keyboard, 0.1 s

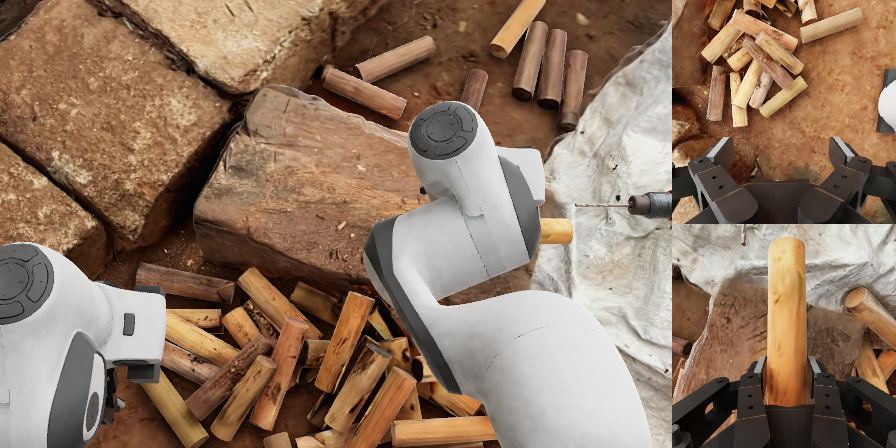R 197 1119 388, 28 96 1, 2 1 -100, 33. L -243 995 188, 3 100 0, -1 0 -100, 85. Camera 1326, 0 94 33, 100 0 0

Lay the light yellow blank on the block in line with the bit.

R> d1 x33
